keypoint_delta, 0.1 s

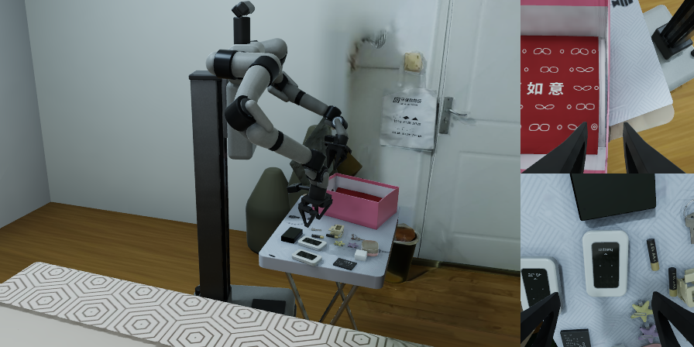R 180 740 1564, -10 99 6, 58 1 81, 75. L 297 687 1970, -34 82 -47, -81 0 58, 29. Base. Camera 837, 0 34 94, 100 0 0

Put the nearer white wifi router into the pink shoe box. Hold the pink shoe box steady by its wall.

R500507501498500496502500504 L500500500496500503504500498
